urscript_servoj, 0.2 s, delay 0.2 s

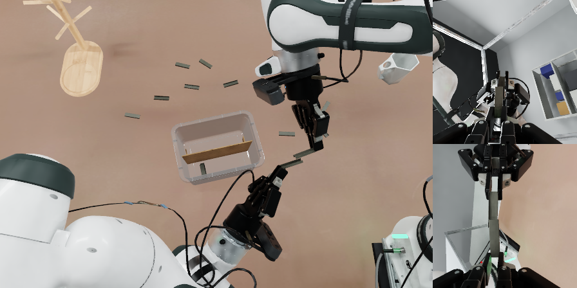R joints 7 9 41 -112 16 73 -59, 182 -192 314, -71 -28 -65, 62 19 -76, 13. L joints -100 34 -1 -127 126 73 -41, 124 -112 289, 70 -57 44, 62 18 -77, 13. Camera -93 20 1037, 36 1 -93, -1 -100 -1
servoj([0.1210, 0.1585, 0.7191, -1.9461, 0.2835, 1.2787, -1.0365]) # right
rq_move(217) # right
servoj([-1.7490, 0.5959, -0.0125, -2.2229, 2.1920, 1.2756, -0.7163]) # left
rq_move(217) # left

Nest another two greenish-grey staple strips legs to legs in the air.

servoj([0.1007, 0.1428, 0.7321, -1.9608, 0.3080, 1.2968, -1.0747]) # right
rq_move(254) # right
servoj([-1.7484, 0.6011, 0.0005, -2.2015, 2.1876, 1.3125, -0.6735]) # left
rq_move(255) # left
